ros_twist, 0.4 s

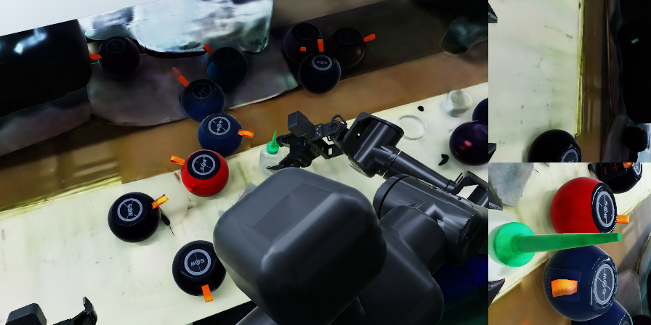R 397 -290 53, 56 55 -62, 71 -71 0, 65. L 364 327 157, 79 -22 -58, -28 -96 -2, 107. Camera 5 133 1020, 38 -32 -87, -64 -77 0

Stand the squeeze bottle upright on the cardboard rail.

right_twist: {linear: {x: 0.003, y: -0.018, z: 0.067}, angular: {x: 0.00, y: 0.00, z: -0.05}}
right_gripper: {position: 0.058}
left_twist: {linear: {x: 0.000, y: 0.000, z: 0.000}, angular: {x: 0.00, y: 0.00, z: 0.00}}
left_gripper: {position: 0.107}
